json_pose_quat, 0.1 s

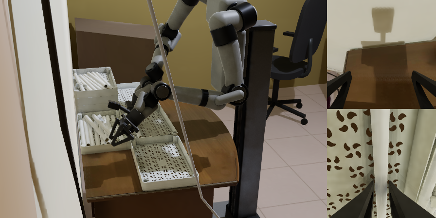R 421 -65 23, 17 -1 -99, 99 3 17, 21. L 551 279 128, 75 13 -65, -1 -98 -20, 89. Base. Camera 680 1656 834, -20 -90 -39, -98 22 0
{"right": {"position": [0.421, -0.065, 0.023], "rotation": [0.063, 0.695, 0.714, 0.056], "gripper": 0.021}, "left": {"position": [0.551, 0.279, 0.128], "rotation": [0.091, -0.908, 0.048, -0.406], "gripper": 0.089}, "base": [0.000, 0.000, 0.000]}

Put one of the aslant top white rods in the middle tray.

{"right": {"position": [0.421, -0.064, 0.023], "rotation": [0.064, 0.695, 0.714, 0.057], "gripper": 0.035}, "left": {"rotation": [0.092, -0.908, 0.047, -0.406]}}
